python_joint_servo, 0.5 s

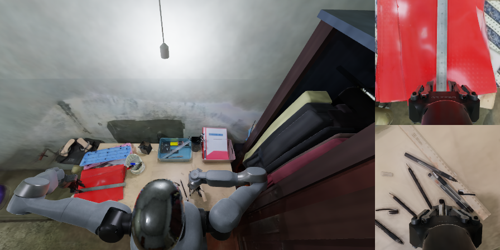R joints -1 42 -75 125 152 17 74, 252 -133 12, 0 0 -100, -44 -90 0, 16. L joints 96 20 7 -70 -33 -27 40, 247 700 43, 1 -8 -100, -98 -18 0, 38. Camera -62 -65 1238, 62 -2 -79, 0 -100 2
right.servo_j([-0.019, 0.740, -1.303, 2.185, 2.649, 0.305, 1.288])
right.gripper.move(0.016)
left.servo_j([1.682, 0.351, 0.130, -1.218, -0.578, -0.464, 0.689])
left.gripper.move(0.038)

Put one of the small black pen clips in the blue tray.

right.servo_j([0.022, 0.736, -1.268, 2.203, 2.699, 0.294, 1.328])
right.gripper.move(0.000)
left.servo_j([1.605, 0.470, 0.238, -1.344, -0.620, -0.468, 0.655])
left.gripper.move(0.018)
